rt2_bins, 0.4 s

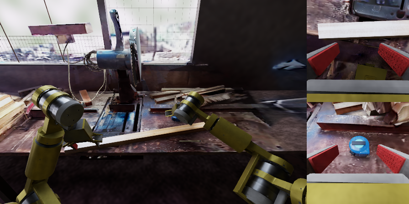R 752 -136 48, 68 5 -73, 6 -100 -1, 83. L 502 293 64, 37 7 -93, 18 -98 0, 83. Base. Camera 53 1 568, 85 0 -52, 0 -100 0

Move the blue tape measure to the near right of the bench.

0 145 131 110 129 127 131 0 128 128 128 128 128 128 0 128 128 128
